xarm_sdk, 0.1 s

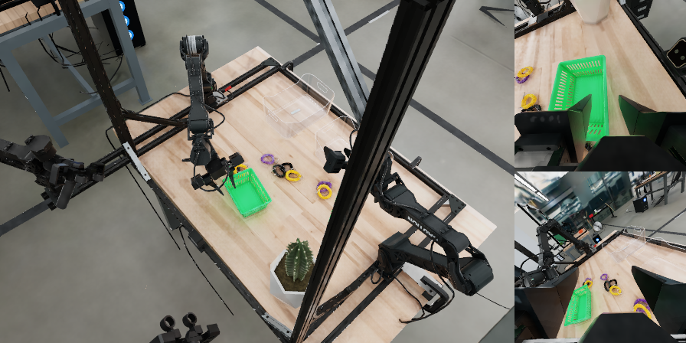R 56 -150 262, 20 95 -25, 82 -30 -49, 80. L -210 58 77, 2 -66 -75, -95 23 -22, 40. Camera -596 -547 1223, 37 43 -83, 76 -65 0
right.set_servo_cartesian([56.4, -150.3, 262.3, -116.7, -56.7, 10.8])
right.set_gripper_position(850)
left.set_servo_cartesian([-210.4, 57.6, 76.5, -163.7, -38.7, -113.7])
left.set_gripper_position(424)

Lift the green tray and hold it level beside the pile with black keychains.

right.set_servo_cartesian([53.9, -139.9, 268.3, -123.7, -58.0, 18.4])
left.set_servo_cartesian([-209.5, 56.8, 71.0, -163.7, -38.6, -113.7])
left.set_gripper_position(406)
